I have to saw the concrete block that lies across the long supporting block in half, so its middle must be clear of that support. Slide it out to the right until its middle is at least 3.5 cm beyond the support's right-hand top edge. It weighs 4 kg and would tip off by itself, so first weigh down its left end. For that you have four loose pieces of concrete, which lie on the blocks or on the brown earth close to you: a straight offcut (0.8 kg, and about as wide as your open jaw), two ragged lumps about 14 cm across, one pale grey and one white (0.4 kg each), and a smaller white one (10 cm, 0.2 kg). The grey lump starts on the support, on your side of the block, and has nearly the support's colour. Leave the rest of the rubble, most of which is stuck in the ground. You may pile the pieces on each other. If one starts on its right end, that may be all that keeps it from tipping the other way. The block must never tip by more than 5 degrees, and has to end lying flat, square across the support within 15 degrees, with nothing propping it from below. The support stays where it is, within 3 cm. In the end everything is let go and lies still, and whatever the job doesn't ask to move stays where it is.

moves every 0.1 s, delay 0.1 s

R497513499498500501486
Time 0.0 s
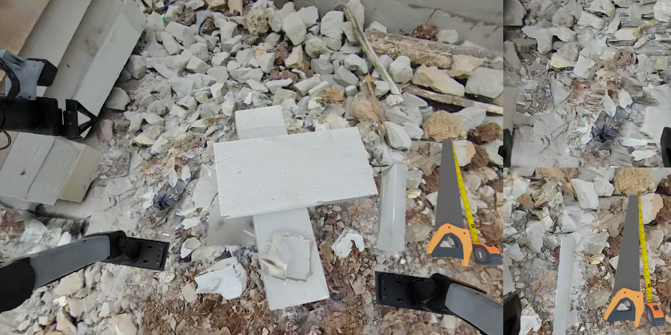C571 R617603290507588547599499488098 L395606318503588547599503488098

R494526498495501501486
R491538496493502501492
R490538498494502501500
R492535499496503500500
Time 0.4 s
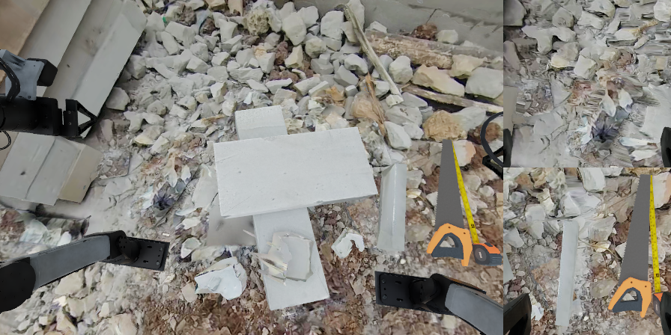C571 R614616288503593536599501489085 L395606318503588547599503488098

R496520501500504499500
R496521502500504499500
R495525502500504499500
R492534500497504500500
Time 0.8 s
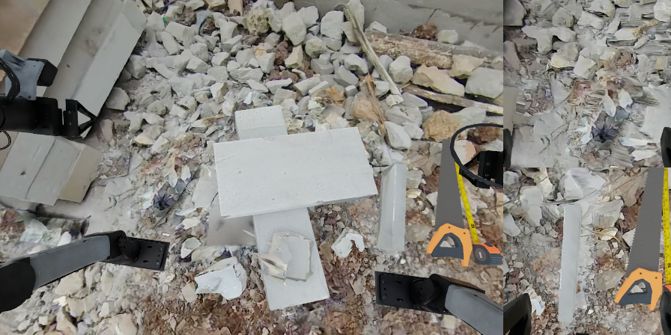C571 R611625287503595530599501487085 L395606318503588547599503488098

R495525501498503499500
R496524503499503499500
R495528504498504499500
R492538501496504500500
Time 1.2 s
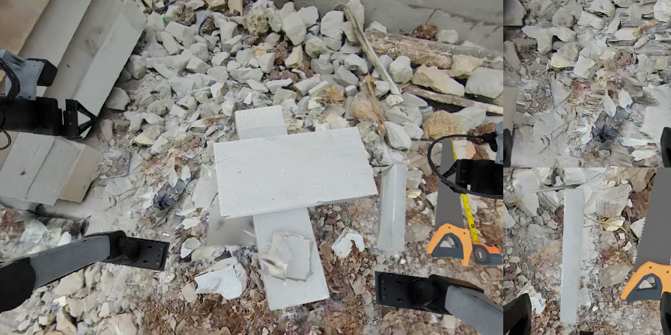C571 R609636286502597524599501486085 L395606318503588547599503488098

R494527502497503500500
R496529503497504500500
R495532504496504500500
R492542500494503501500
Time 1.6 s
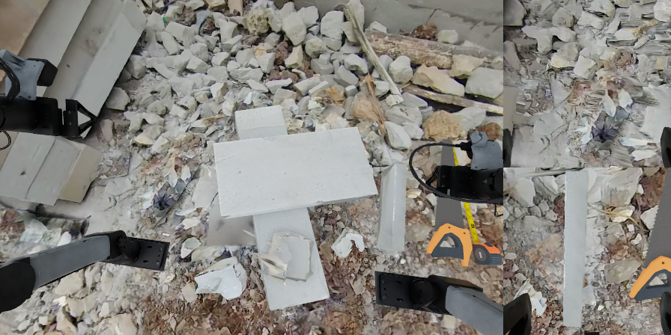C571 R606646285502598519599501484085 L395606318503588547599503488098

R494531501495503500500
R494530502496503500500
R493532503497503500500
R491540500494503501500
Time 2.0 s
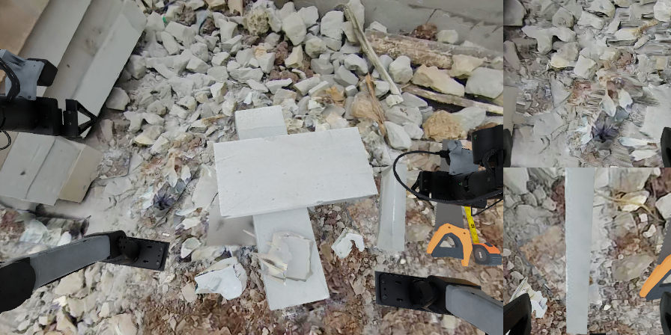C571 R603657284500599512599502483085 L395606318503588547599503488098

R494533499495503500500
R495526502497503500500
R495521503498503500500
R495522501497503500500
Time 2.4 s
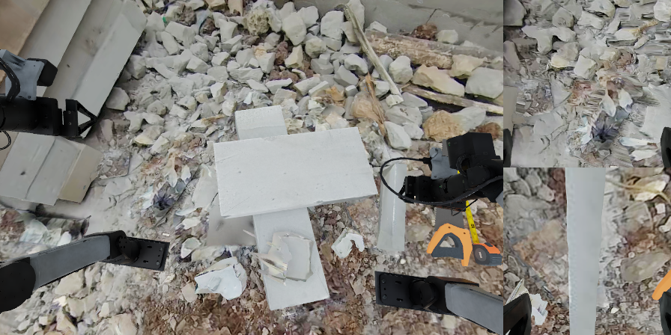C571 R601666284500600506598501481085 L395606318503588547599503488098

R495521499497502500500
R496517498497502500500
R497514499
R497512499
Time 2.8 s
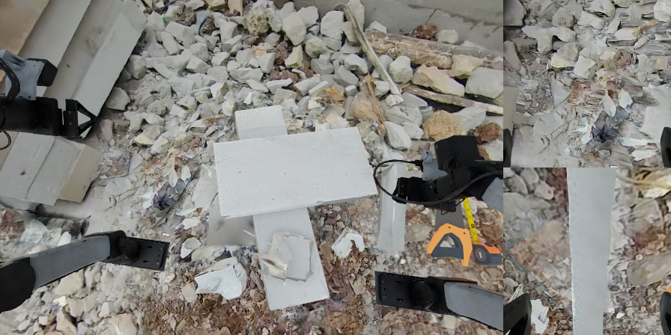C571 R600671284499600503598501480085 L395606318503588547599503488098

R497513497497501500500
R497512497497501500500
R497513497497501500500
R497510496
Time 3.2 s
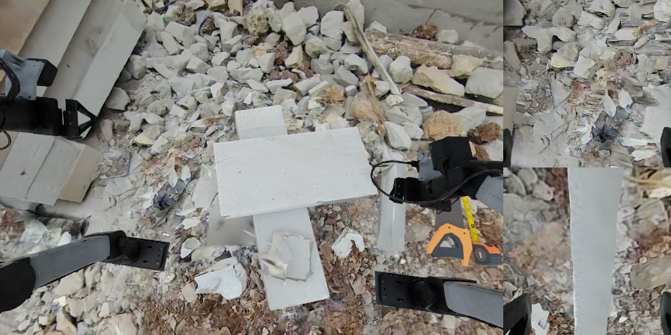C571 R600674284499600501598501480085 L395606318503588547599503488098

R498507496
R499504496
R499504496
R499504496
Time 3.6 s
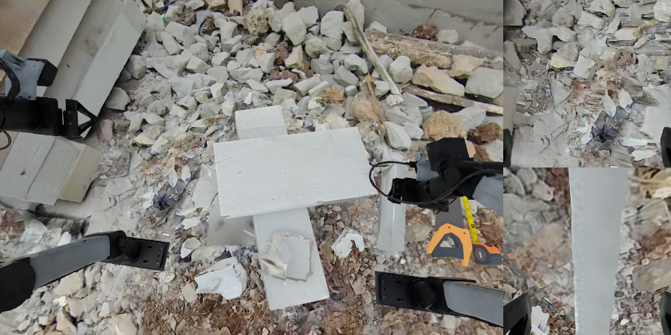C571 R599675284499600501598501480085 L395606318503588547599503488098

R499504496
R499503496
R499502497
R500501498
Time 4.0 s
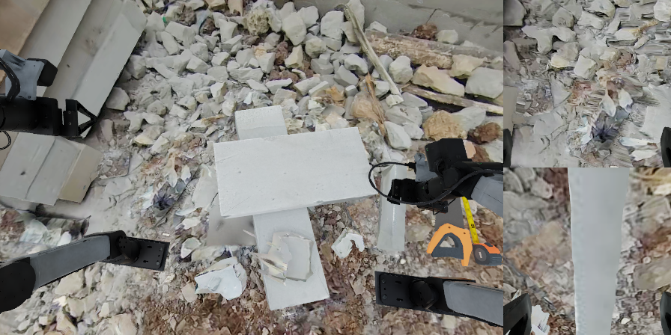C571 R599676283499600500598501479085 L395606318503588547599503488098

hold
hold
R500506499
R500512498
R501519499
